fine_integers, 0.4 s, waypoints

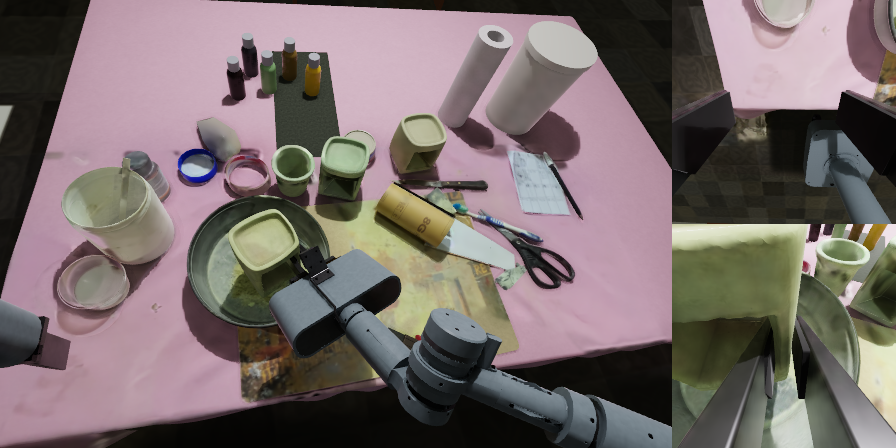R 603 121 77, 74 36 -56, 44 -90 0, 12. L 459 421 194, 1 3 -100, 2 -100 -3, 87. Camera 381 139 615, 44 -15 -88, -12 -99 11
60330,12100,7747,-25407,-5888,-13434,1216,45863,42059,19398,-31108,-267,-228,8749

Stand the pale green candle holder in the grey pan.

60270,12059,6324,-25438,-5868,-13406,0,45851,42063,19398,-31123,-248,-232,8749
